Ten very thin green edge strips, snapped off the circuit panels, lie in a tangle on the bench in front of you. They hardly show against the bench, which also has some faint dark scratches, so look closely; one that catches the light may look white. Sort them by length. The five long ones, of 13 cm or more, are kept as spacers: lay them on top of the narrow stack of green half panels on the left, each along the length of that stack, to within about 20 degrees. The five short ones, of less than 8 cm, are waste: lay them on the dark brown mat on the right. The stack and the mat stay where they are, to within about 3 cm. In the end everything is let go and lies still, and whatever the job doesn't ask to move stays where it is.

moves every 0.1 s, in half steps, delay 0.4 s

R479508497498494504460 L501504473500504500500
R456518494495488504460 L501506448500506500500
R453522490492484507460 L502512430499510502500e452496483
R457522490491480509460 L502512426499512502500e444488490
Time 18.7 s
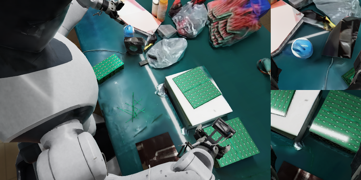C562 R582680295558557558569504428121e475673242 L488677466580559509510502401121e395664397

R462518490490480506460e504480447 L499516424500516504500
R480514491494490503460e504482452 L501510453501510503500
R479518493491488504463 L503508454501508503500
R473520494490482506477 L503508437499510502500e464490491
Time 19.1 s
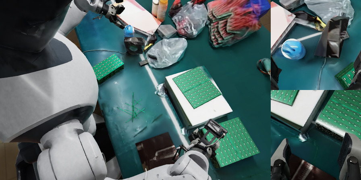C562 R574684294548562562577504436064e473672238 L489678454580559504504502400121e391664393

R470524492489478508490 L501512423499512502500e456486489
R481518494493486505500e514474455 L498512446501510503500
R482518495491488504500e516470450 L500510445499510502500
R474526493486482504500 L502508435499510502500
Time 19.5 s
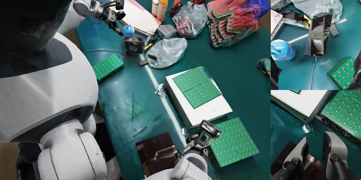C562 R568687293539567563583504445014e474669229 L490679443580560499497502400121e385663391

R474528493488478505500 L503512424499512502500e470488488
R482518495493486505500 L501510448499510502500e471484502
R485518494491486504500e523468462 L500514447501510503500
R481520497489482503500e529460456 L501516436501512503500
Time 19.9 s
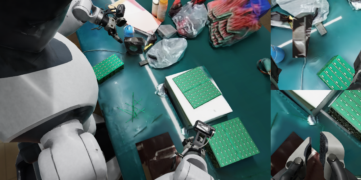C562 R564690293529572563589503455012e477665222 L490681430579561493489502401121e379661389

R478528490485480503500 L503520424499514502500
R485520494492486502500 L501514448500508500500e480490498
R488518498492486502500e524472477 L501518448499508502500e479486500
R486520497489482503500e533464473 L500528438501512503500
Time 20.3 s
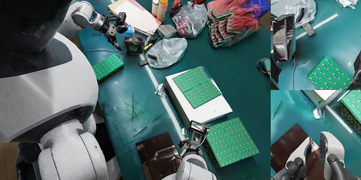C562 R560694292520577561594503465012e480660217 L490684419577563487482502402121e375660387

R483524493485478503500 L501530428499514502500
R491516495490486501500 L500520450499508502500
R490514497493486501500 L502520451499508502500e488490505
R486520497488480500500e532468483 L503526440500512500500e486490508
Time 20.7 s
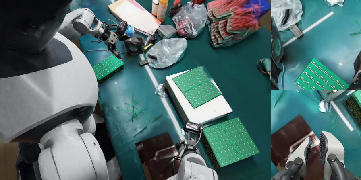C562 R557698292511581558597503477012e485655213 L491688407575563482475503403121e373659385

R486522497486478501500e542460482 L499536428499516502500
R493512492491486500500 L497522455499510502500
R494512494491486500500 L499522456499508502500
R487520495487480499500 L501528444501512503500e498496508
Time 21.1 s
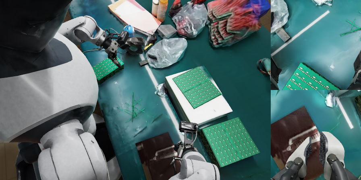C562 R554702291503585553599503489012e490651211 L491693396573564477469502405121e371658383

R488520498488478498500e533476498 L501530436499514502500e499496513
R489518499488476498500e538470498 L501532441501516503500
R489520491483472498500 L503534437499516502500
R494514494488480498500 L502524451499512502500
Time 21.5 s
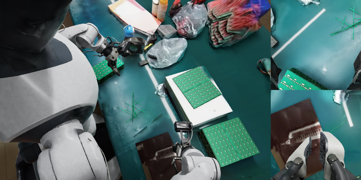C562 R552706290497589546600503502012e496647209 L491698386571565472461502408121e371658383

R492514498489480496500 L500524450499514502500e509500516
R488520498484472496500e534482509 L502528442501518503500e514502524
R486520501482468495500e537480511 L501532441503520504500
R494516494482466490500 L502528446501518503500
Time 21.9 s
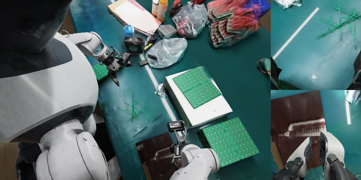C562 R549709290491593536598502518012e502644210 L491704375566566465452502412121e372658384

R498506499489480494500 L502516467499512502500
R494506503491482495500e525480505 L502512471500512500500e516500525
R493508501490476492500e537462502 L503514470502514501500e518498533
R497506494489480494500 L498516474502512501500
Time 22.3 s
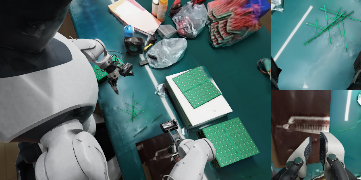C562 R547713289489597522592501539012e507641213 L492710364560568458441502419121e375659387

R501504494490482492500 L500512479502512501500
R501504498490480492500 L499512481501512503500
R496504498492480493500 L502508485502510501500e519498529
R503500499494486494500 L502506488500508500500e517494532
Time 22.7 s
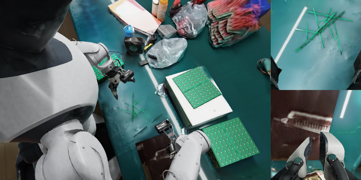C562 R545715289490598515586501551012e512638214 L492712358556568453435502424121e378660391

R501500498492484493500 L499506490502510501500
R501502498491480491500 L500506488501512503500
R499502497491478491500 L500508488501514503500
R499500497493482492500 L502506492502510501500e521492532
